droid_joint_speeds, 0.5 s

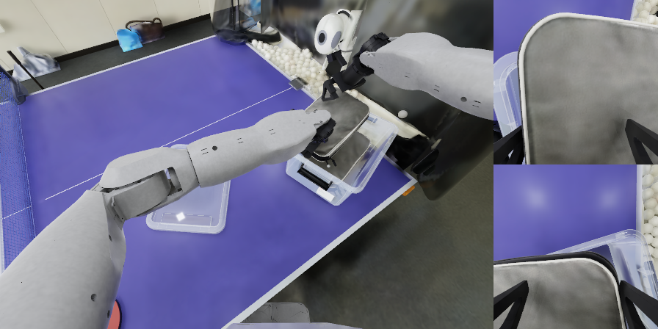R joints -87 -39 104 60 -80 -52 17, 811 -259 294, 32 20 -93, 52 -85 0, 90. L joints 60 14 -80 -83 140 -26 -60, 646 -167 241, 52 -23 -82, 58 -61 54, 90. Torso joints -211. Base. Head 0 56. Camera 159 59 819, 55 0 -84, 0 -100 0

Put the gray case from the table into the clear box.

[0.04, -0.12, -0.10, 0.11, 0.34, 0.06, 0.27, 0.01, 0.01, -0.13, -0.07, 0.00, 0.00, -0.30, 0.00, 0.01, 0.000, 0.000, 0.000, 0.000, 0.00, 0.00]
